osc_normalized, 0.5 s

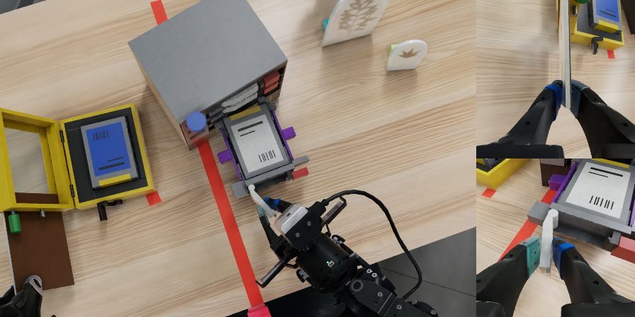R 217 -72 61, 83 36 -43, 40 -91 0, 8. L 224 262 97, 66 -37 -65, -10 -90 42, 4. Camera 137 -2 817, 21 -8 -98, -35 -94 0

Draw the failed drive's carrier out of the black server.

[0.002, 0.003, 0.003, 0.000, 0.000, 0.000, 1.00, 0.000, 0.000, 0.000, 0.000, 0.000, 0.000, 1.00]
